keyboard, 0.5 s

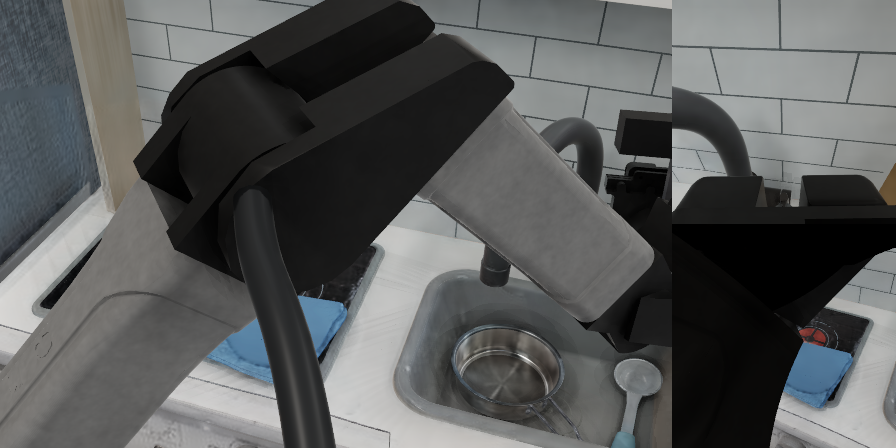R 251 439 549, 17 26 95, 99 0 -17, 3. Camera 570, 0 60 80, 100 0 0

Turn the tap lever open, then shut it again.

> d1 f1 w7 e2
